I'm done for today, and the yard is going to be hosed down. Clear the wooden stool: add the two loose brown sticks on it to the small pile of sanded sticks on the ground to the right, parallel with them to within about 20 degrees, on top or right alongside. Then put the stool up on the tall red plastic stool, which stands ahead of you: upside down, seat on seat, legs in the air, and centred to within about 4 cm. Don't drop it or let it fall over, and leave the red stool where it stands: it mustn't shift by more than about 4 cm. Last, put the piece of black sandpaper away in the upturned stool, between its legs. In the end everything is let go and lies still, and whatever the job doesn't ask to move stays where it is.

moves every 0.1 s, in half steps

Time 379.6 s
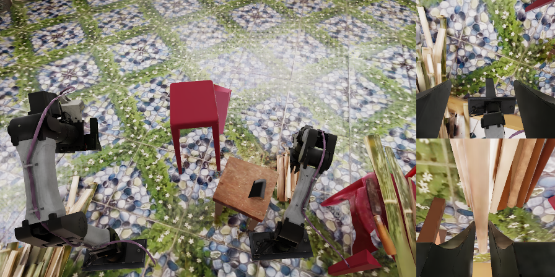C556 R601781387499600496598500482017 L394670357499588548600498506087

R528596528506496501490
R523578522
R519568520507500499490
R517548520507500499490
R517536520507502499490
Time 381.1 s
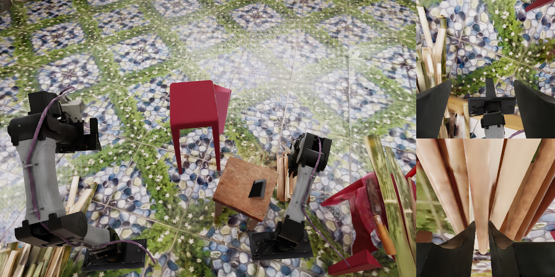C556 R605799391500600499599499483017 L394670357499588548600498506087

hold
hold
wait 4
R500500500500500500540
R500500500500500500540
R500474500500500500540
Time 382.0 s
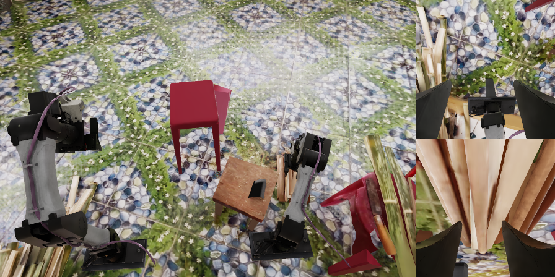C556 R605799391500600498599500483058 L394670357499588548600498506087

R499450498500500500526
R498408501502500499520
R501370507506500498508
R500330513511502494500
R496316508513504494500
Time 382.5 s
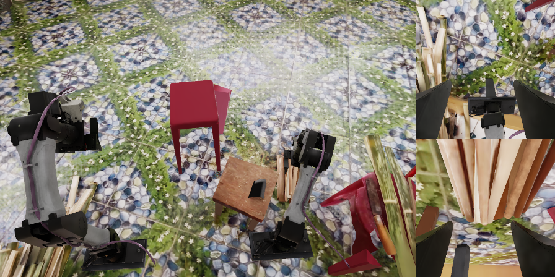C556 R604782388498600495599501483080 L394670357499588548600498506087

R484316490511506494500
R474326475509508495500
R467334463507510496500
R460338461506510498500
R445346455507512496500
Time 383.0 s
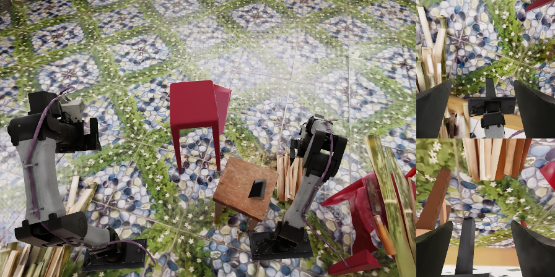C556 R600748381499600496598500480080 L394670357499588548600498506087

R431354451507512496500
R408376436507512496500
R393396427507514496500
R376430415503514497500
R369458413503516497500
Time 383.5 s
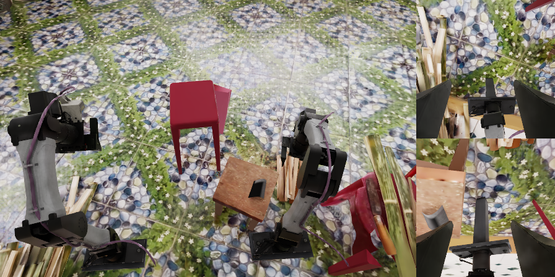C556 R580726367500600498597500477080 L394670357499588548600498506087

R370480415502518499500
R376490415502518499500
R392502428502520499500
R402512441504518499500
R420526460504518499500
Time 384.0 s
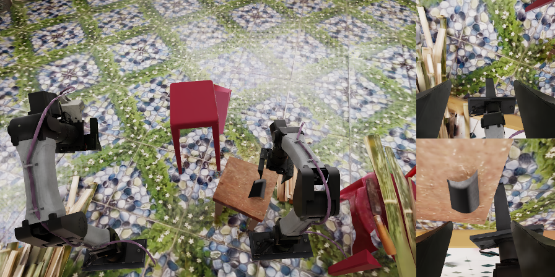C556 R557727353500600497597499474080 L394670357499588548600498506087

R432532471504516499500
R451530478502514499500
R462526482502512499500
R479516487502510499500
R490512488502508499500
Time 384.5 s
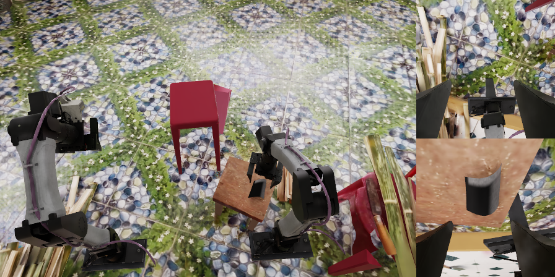C556 R548731351500600499595500470080 L394670357499588548600498506087

R495508488502506499500
R495508488
R498506488
R497506490
R498502491
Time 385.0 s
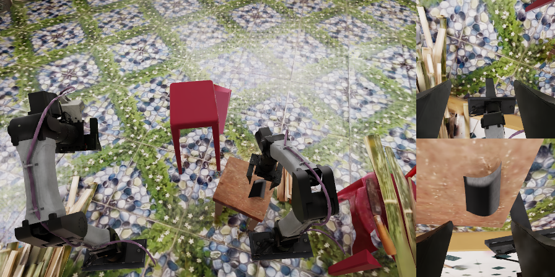C556 R548732350500600498595499468080 L394670357499588548600498506087

hold
R500496500
R501496502
hold
hold
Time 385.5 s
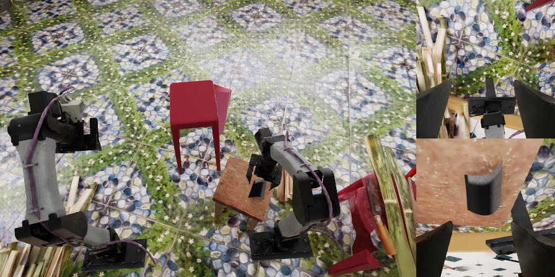C556 R548732350500600499595500468080 L394670357499588548600498506087

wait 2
R501512502
R501522502
R503536500
R505546496
R506550495493500498500
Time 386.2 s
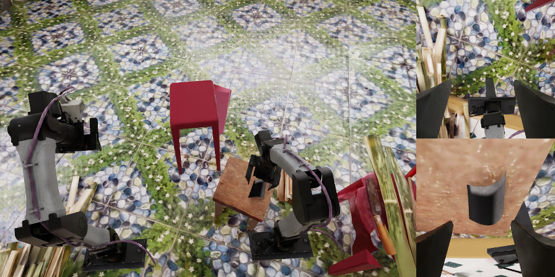C556 R547737351499600503595502468080 L394670357499588548600498506087

R506550492490500498500
R506544492490500498500
R506538492493500498500
R506532492493500498500
R506528492493500498500
